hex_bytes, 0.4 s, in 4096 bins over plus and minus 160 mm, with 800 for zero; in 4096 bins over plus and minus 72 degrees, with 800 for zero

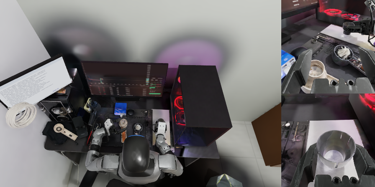R 173 1150 473, 11 30 95, 99 -2 -11, 51. L -92 1081 432, 89 7 45, 46 -12 -88, 75. Camera 1206, 2 85 53, 100 -2 0

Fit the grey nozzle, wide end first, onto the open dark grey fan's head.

8C473273C8D47F0953E098838DE8848248BC700082
